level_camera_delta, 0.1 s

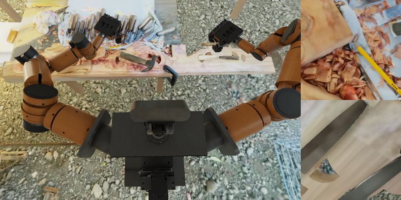R 438 981 743, 0 100 0, 4 0 -100, 19, tips -98 -80 143, -91 -108 146, -59 -112 138, -37 -90 43, -19 -109 35. L -244 991 826, 4 100 6, -23 -5 97, 22, tips -96 80 143, -84 100 144, -61 116 140, -37 90 43, -18 109 36. Camera 1037, -1 95 32, 100 1 0

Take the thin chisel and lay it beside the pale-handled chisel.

R500523499500500500499t501500500i500500500m500499500r500500500l500500499 L500500500500500500499t500500500i500500500m500500500r500500500l500500500
